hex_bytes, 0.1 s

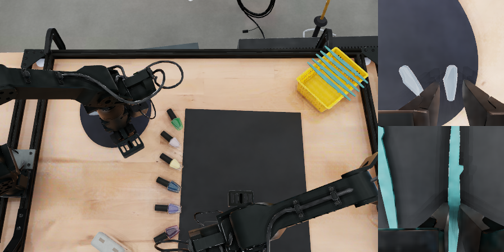R 101 871 72, 4 100 2, 4 -2 100, 6. L -184 863 323, -1 100 -2, 51 -1 -86, 18. Camera 887, -1 93 37, 100 2 0

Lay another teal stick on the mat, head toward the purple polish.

7FF803809800800800C2C80380081B800800800C74
